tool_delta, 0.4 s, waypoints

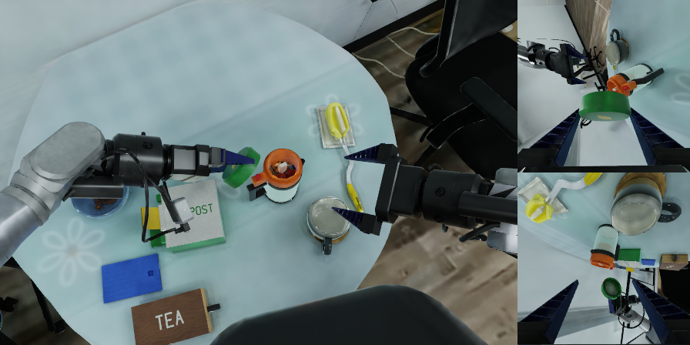R 168 674 255, -71 61 36, -26 25 -93, 103. L -37 650 282, 88 46 10, -47 86 20, 86. Camera 867, 0 92 38, 100 0 0

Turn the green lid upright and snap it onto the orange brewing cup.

R501499500500500500501 L485491543466510550486
